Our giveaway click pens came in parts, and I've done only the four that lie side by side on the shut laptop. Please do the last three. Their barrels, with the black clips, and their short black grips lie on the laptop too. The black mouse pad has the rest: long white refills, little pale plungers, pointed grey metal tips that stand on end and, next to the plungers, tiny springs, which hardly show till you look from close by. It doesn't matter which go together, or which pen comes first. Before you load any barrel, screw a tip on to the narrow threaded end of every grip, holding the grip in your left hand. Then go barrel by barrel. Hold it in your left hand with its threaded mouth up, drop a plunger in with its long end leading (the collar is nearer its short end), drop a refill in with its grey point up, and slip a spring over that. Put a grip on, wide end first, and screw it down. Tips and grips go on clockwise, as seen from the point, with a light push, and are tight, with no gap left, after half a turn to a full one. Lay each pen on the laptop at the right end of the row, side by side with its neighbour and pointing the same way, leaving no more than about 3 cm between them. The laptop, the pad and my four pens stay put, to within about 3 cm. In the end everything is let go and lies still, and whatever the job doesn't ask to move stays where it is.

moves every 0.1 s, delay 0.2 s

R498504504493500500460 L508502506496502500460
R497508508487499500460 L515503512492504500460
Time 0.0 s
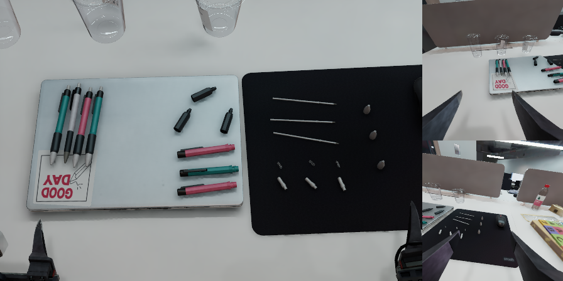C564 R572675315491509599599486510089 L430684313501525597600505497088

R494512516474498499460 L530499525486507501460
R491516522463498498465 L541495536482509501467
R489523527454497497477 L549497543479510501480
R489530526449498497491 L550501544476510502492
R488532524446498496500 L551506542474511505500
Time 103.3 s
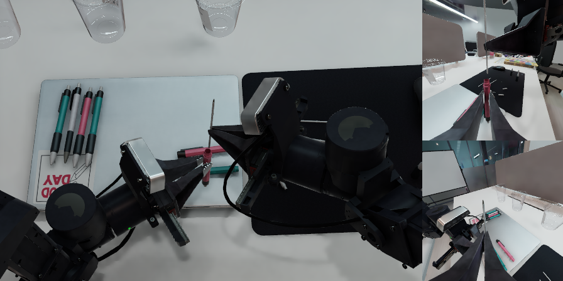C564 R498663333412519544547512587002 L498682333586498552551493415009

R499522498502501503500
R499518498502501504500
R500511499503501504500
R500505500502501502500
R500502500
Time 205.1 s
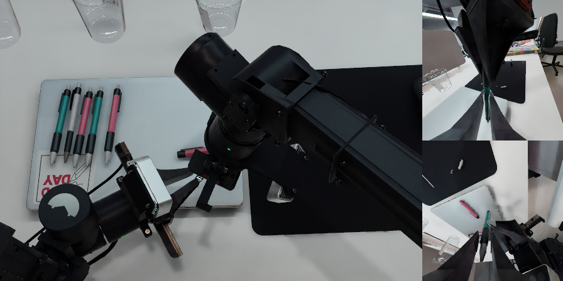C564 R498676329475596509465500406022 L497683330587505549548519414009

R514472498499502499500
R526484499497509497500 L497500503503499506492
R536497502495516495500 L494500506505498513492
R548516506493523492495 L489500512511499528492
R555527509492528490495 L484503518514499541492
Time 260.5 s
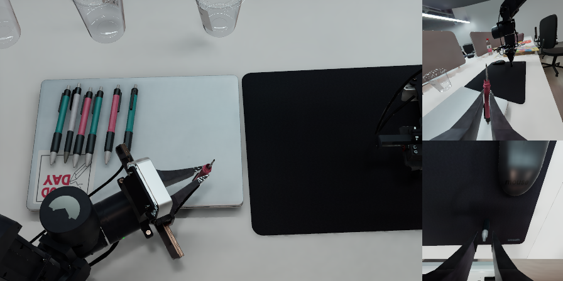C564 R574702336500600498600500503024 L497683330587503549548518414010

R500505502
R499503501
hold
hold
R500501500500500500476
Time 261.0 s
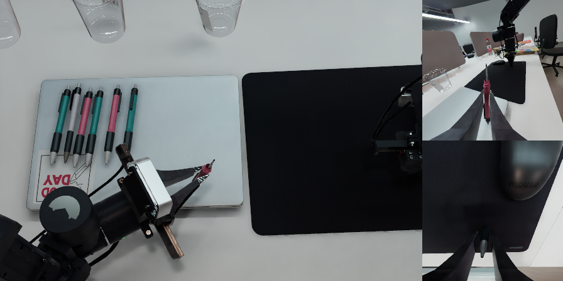C564 R574705336500600499600500503024 L497683330587503549548518414010

R500501500500500500476
R500501500500500500488
R500501500500500500489
R500500500500500500489
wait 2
R500494500
R500487500
R499472499500499500490
R498460499500497500490
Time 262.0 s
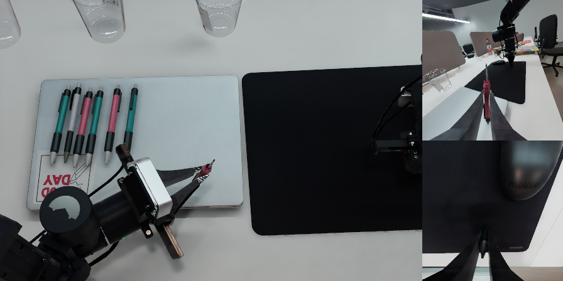C564 R574704337500600499600500503012 L497683330587503549548518414010

R490458497501485501490
R483463494501473501490
R472471492502456501490
R467476493503445501490
R463479493504439501490
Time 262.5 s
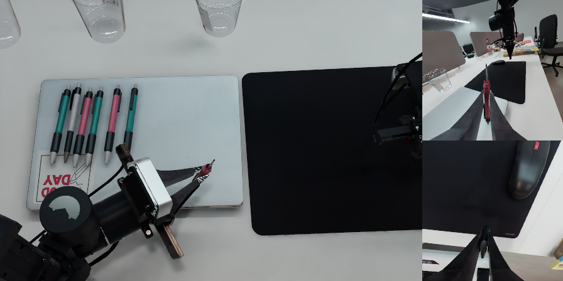C564 R569688336499600501594501533012 L497683330587503549548518414010

R463479494505438501490
R463479494505437500490
R464479494506437500490
R464479493506437500490
R464479493507437500490
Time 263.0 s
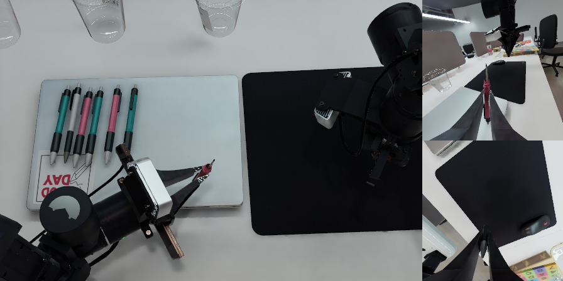C564 R552680332494600505525497597012 L497683330587503549548518414010

R463479493507437500490
R463480493508437499490
R463481493508437499490
R463482493508437498490
R464482493509438498490
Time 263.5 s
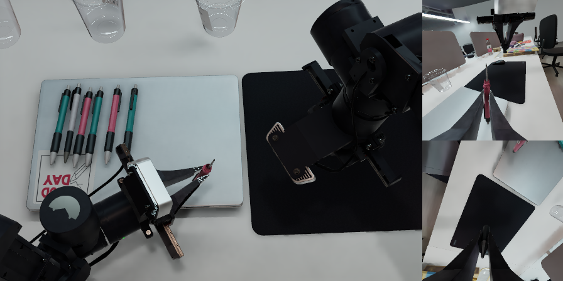C564 R535671331488599508433485573012 L497683330587503549548518414009

R464482492510438499490
R463483492511438499490
R462485492511437499490
R459493492510445498490
R458500491509453499490
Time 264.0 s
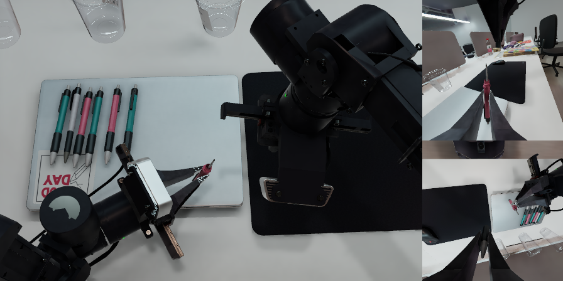C564 R517663330480597509403482482012 L497683330587503549548518414009

R468504493506470499490
R478505497504483500490
R490502500502493500490
R496499501
R500497500
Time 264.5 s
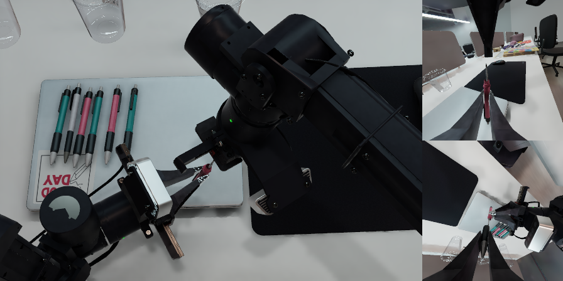C564 R503666328477597507421485440012 L497683330587503549548518414009

R501497499
R501498499
R501498499
R501498499
R501498500
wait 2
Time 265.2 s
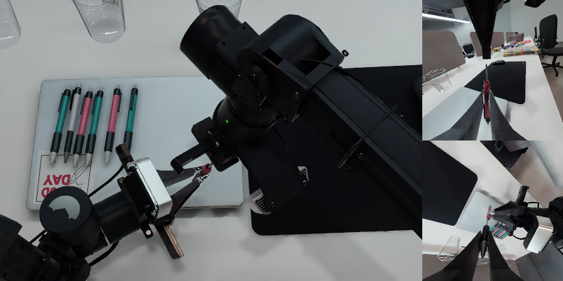C564 R502665328477597507422486440012 L497683330587503549548518414010

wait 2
R500502501
R498504501
R496510502
R495514502
R495513502
R495510503
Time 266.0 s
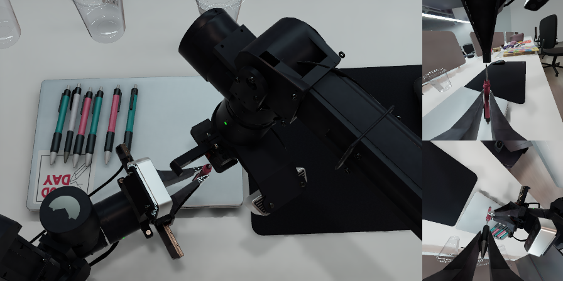C564 R502669328477597506422486439012 L497683330587503549548518414010

R497505502
R498502501
R499500501
hold
hold
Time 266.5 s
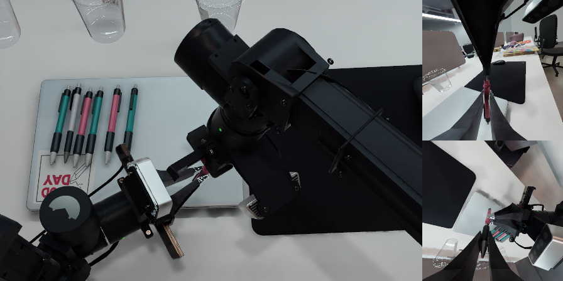C564 R501671329477597507422486439012 L497683330587503549548518414010

hold
R499502501
R499504501
R498507501
R497509501
R497507501
R498505501
R499503501
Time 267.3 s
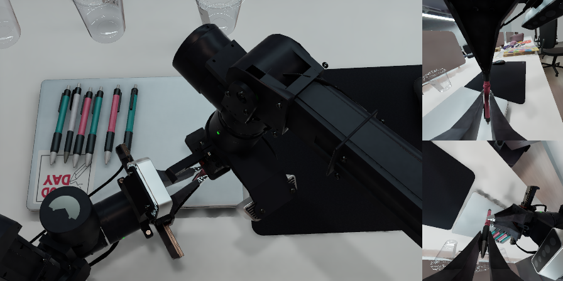C564 R500674329477597507422486439012 L497683330587503549548518414010

hold
hold
hold
R500501500494523502490
R499502500489545504490
R499503500485558505490
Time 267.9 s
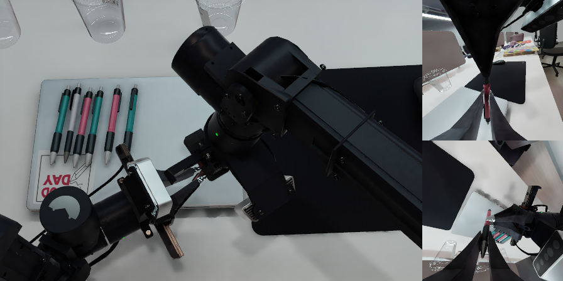C564 R500675329477597507417484446012 L497683330587503549548518414010

R499504500484562506490
R499505500484563506490
R498505500484563506490
R498504500483562506490
R499504500483562506490
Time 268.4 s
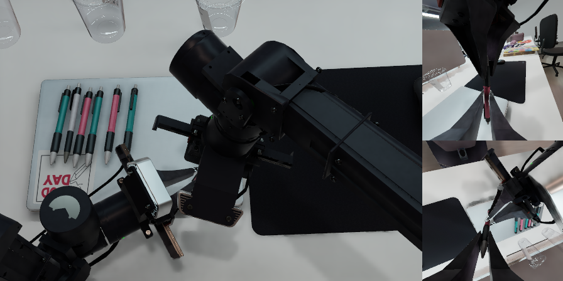C564 R500676328476597508411475539012 L497683330587504550548518414010

R499505500483563506490
R499506500483563506490
R498507500482563506490
R498507500482563506490
R499506500482563506490 L501498500
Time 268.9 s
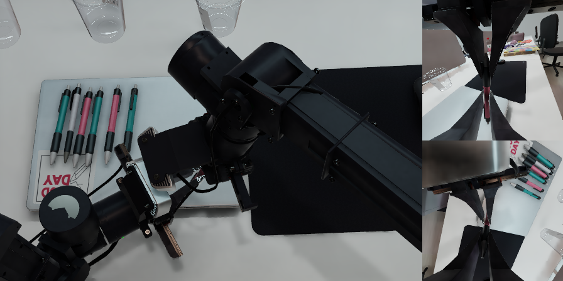C564 R498677326475597508486488598012 L496684330587504550548518414009

R499505500482563506490 L501497500
R499505500482563506490 L501497500
R499505500482562506490 L501497499
R499505500482562506490 L501497499
R499505500482563505490 L501497500
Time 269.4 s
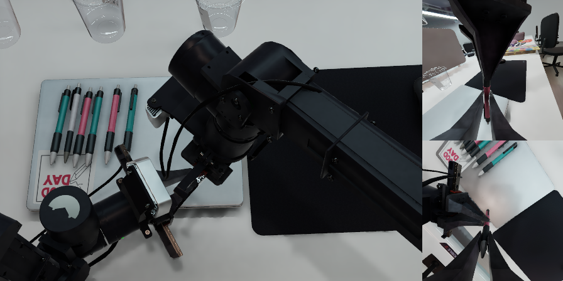C564 R497677327475596508567511573012 L496684330586505550549518414009

R500500500500500500490 L500497500
R500500500500500500490 L500497500
L500498500
R499502500498507500490
hold
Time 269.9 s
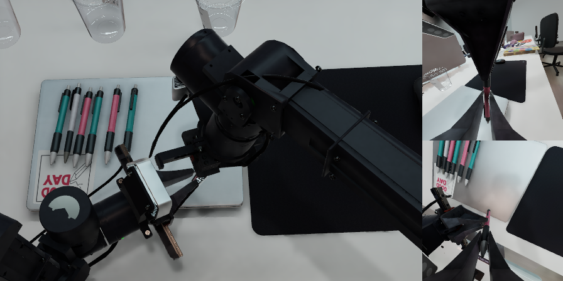C564 R496676327474596508591521535012 L496684330587504550548519414009

hold
R500502500494521502490
R500502500488542504490
R500500500500500500490
R500500500500500500490
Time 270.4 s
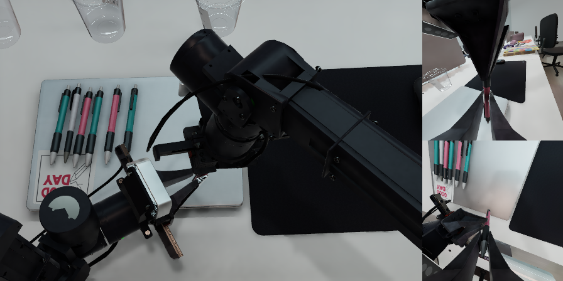C564 R496676327475596508596524512012 L497684330587504549548518414010

hold
R500501500498505500490
hold
hold
R500502499
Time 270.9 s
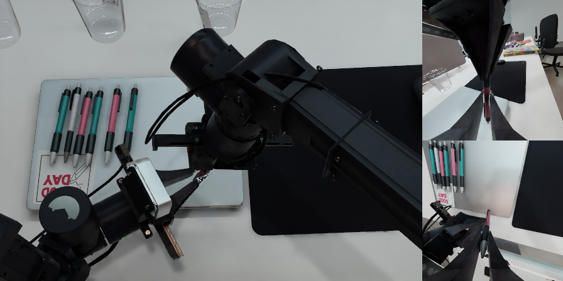C564 R496676327475596508596524512012 L497683330587503550548519414010

R500502499
R500502499500500500514
R500502500500500500511
R500501500500500500508
R500498500 L500507500497500502492
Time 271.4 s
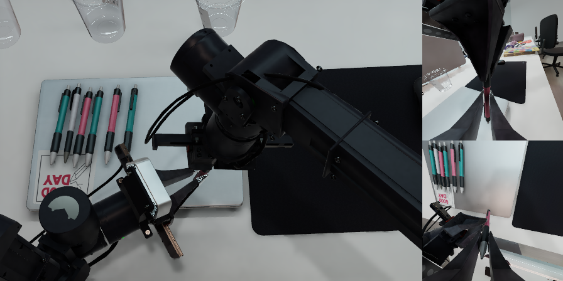C564 R496676327475596508596524511018 L497682330587502550548519415010

L500508499497500502492
L500506499498500502492
R500498501 L499503500
R500498500 L500503500
R501493500
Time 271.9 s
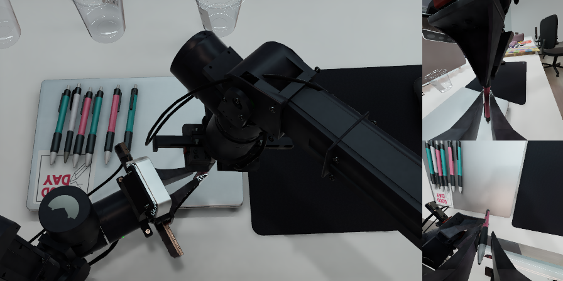C564 R496677327475597508596524511022 L497683330587504550548518414010

R503489499
R507479497
R511472496
R522472494 L497500503502499508492
R532477492 L495500507505498516492
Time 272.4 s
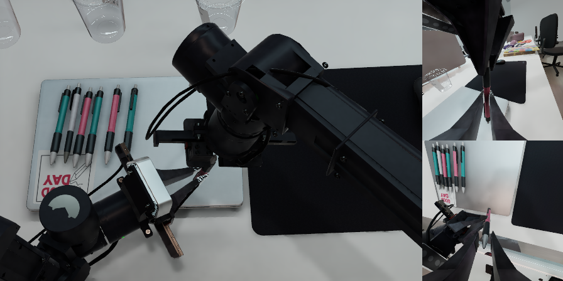C564 R498670327474596509596525511022 L497683330587504550548519414010

R544485490 L490502514511499533492
R552492489 L485507519514500547492
R551496489 L481514519515507556492
R548496490 L479522517512514561492
R534498492 L478523514509524560492
